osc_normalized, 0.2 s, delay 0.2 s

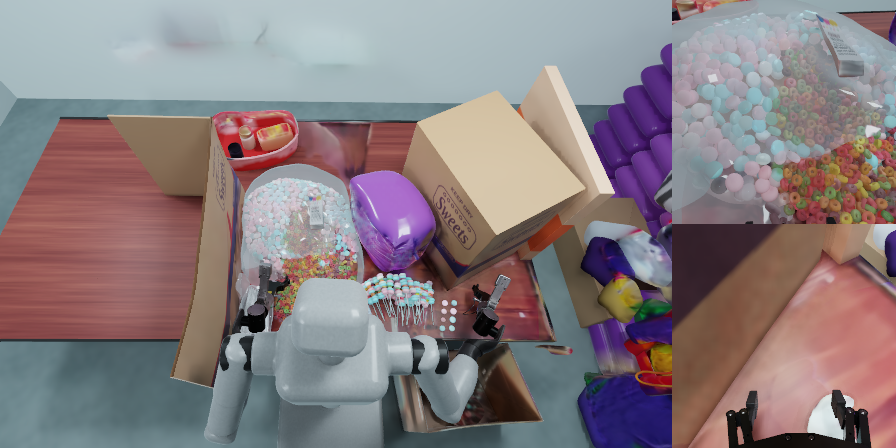R 329 -630 69, 66 -39 -64, -51 -86 0, 71. L 357 226 113, 80 -13 -58, -13 -99 4, 71. Camera -140 4 1467, 48 -1 -87, 1 -100 2

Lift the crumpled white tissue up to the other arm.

[-0.221, -0.025, -0.015, 0.000, 0.000, 0.000, -1.00, 0.000, 0.000, 0.000, 0.000, 0.000, 0.000, -1.00]
